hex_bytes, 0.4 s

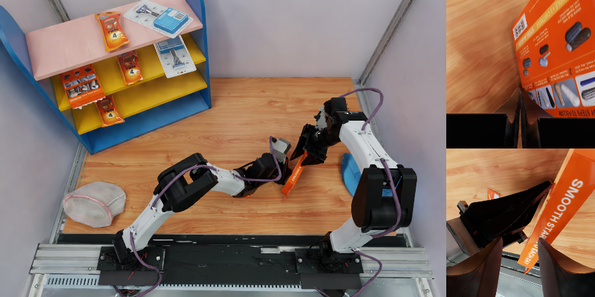R 233 841 457, -39 90 21, 85 43 -30, 41. L 223 946 464, 76 38 53, 65 -39 -65, 0. Camera 965, -2 86 51, 100 2 0

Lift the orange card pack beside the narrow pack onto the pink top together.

7FF7AA81E7E58027FD8DC7F48087F37FA7F47EEFFF
